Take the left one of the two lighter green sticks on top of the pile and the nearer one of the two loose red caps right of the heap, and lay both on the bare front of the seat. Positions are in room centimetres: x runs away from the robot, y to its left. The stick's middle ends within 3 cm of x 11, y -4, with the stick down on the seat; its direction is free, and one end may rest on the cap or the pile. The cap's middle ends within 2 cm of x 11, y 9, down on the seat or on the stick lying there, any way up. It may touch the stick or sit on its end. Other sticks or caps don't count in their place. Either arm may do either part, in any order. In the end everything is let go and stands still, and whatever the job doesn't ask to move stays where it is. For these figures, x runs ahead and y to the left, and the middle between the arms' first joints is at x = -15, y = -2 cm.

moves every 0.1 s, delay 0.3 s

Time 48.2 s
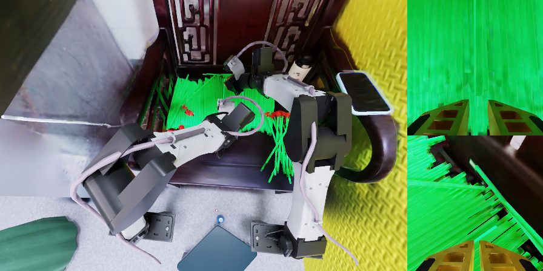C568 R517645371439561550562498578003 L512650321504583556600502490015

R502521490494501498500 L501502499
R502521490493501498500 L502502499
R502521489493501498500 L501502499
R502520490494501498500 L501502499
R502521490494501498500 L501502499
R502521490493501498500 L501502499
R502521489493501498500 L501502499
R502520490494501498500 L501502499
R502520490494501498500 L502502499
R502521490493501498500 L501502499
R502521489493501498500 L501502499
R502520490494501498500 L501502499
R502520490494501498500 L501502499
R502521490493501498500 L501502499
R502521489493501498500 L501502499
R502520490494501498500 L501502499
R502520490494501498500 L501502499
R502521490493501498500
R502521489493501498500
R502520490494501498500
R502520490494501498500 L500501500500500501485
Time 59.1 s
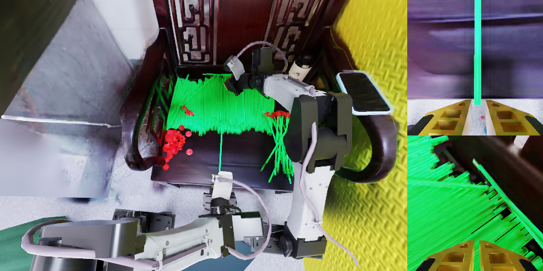C568 R517645369439563548562501579003 L506654263503580560600503491017

R499451512505500500500 L503499501
R500443508507500501500 L502493499
R503439502507500501500 L501487498
R504434498508500501500 L501482497
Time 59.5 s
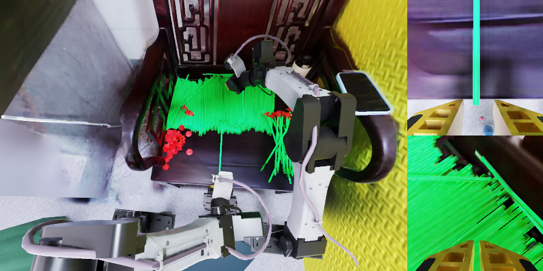C568 R518642368441569543563506577003 L507654263503580560600503491024

R507423497511500501500 L499466496
R505425502514500501500 L501469497500499496500
R507426498514499501500 L503458497500499493500
R509440496511500501500 L499459498500500496500
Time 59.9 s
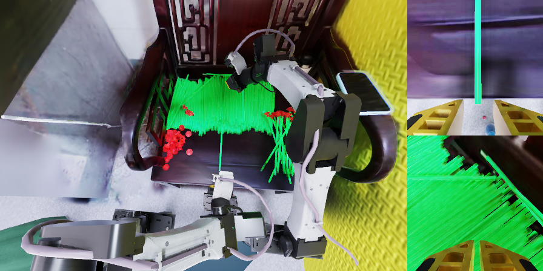C568 R518636365442572538563510577003 L505651263499580560599507491024

R510451495509500501500 L498459500500500495500
R509458496508500501500 L501464501500500495500
R508465494507499501500 L498471501500500497500
R506468495506499501500 L498478501
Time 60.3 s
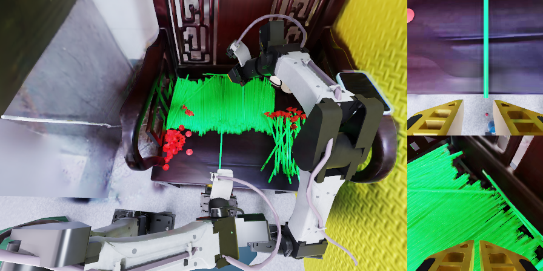C568 R519625364442569542563506577003 L505641263501580560600505492024

R505468496507499501500 L498481501
R504467498507499501500 L498482502
R504467499508499501500 L498482502
R504467499508499501500 L498482503
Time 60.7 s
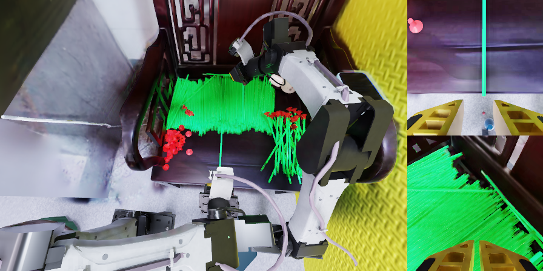C568 R520624363442570543564506577003 L504634263502580560600503492024

R504467500508499501500 L497482503
R504467500508499501500 L496483503
R504466500508499501500 L497484503
R504466500508499501500 L498486502
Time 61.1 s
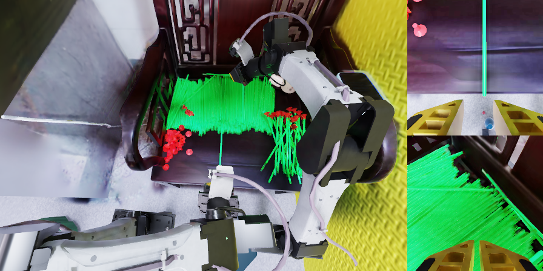C568 R520624362442570542564506577003 L504631263503580560600503492024

R504466500508499501500 L498489501
R504466500508499501500 L498491501
R504466500508499501500 L498491501
R503470500507499501500 L498491501
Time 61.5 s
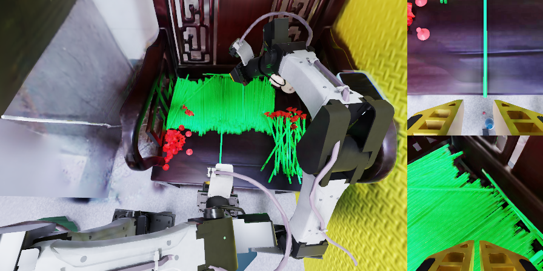C568 R520624362442570542564506577003 L504629264503580560600503492024

R501480500505499501500 L498491501
R499492500 L497491501
L498491501
L499493501
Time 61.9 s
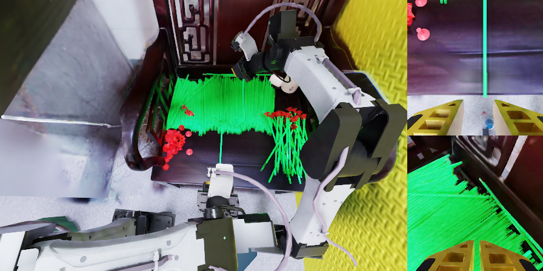C568 R522616362441566547563502577003 L504629264503580560600503492024

L499495500
L499495500
L499495500
L499495500
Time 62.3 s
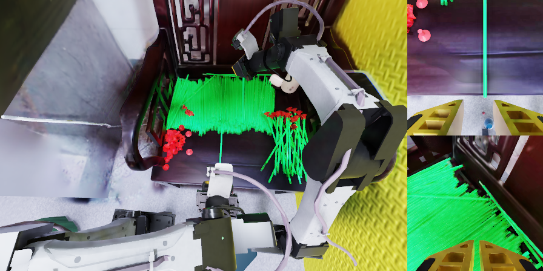C568 R521615362441566547563502578003 L504628264503580560600502492024

L499495500
L499496500
L499496500
L499498500
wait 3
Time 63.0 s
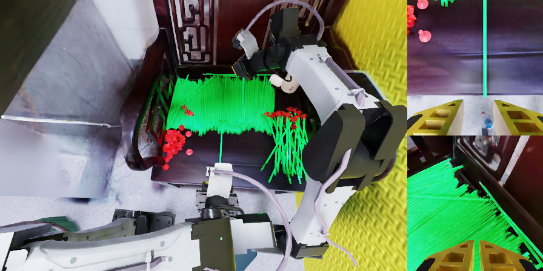C568 R521615362441566547563502578003 L503627264504580560600502492024

hold
hold
hold
hold
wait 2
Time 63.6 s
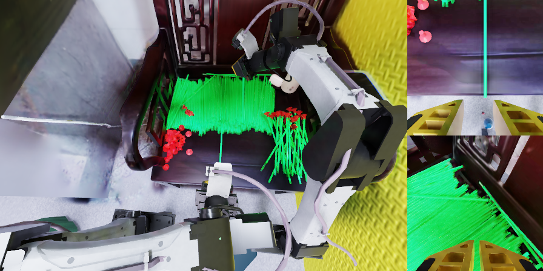C568 R521615362441566547563501578003 L503627264504580560600501492024

hold
hold
hold
hold
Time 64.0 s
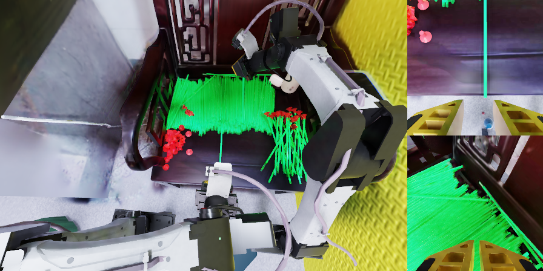C568 R521615362441566547563501578003 L503627264504580560600501492024

done
